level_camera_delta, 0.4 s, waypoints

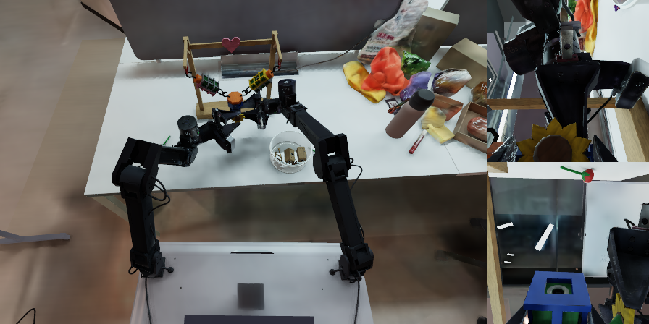R -21 730 621, -99 8 -9, 9 -2 -100, 38. L -32 714 570, 87 2 50, 0 100 -4, 51. Camera 865, -1 87 48, 100 1 0

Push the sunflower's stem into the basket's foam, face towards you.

R501499502500500500462 L497500502500498500497
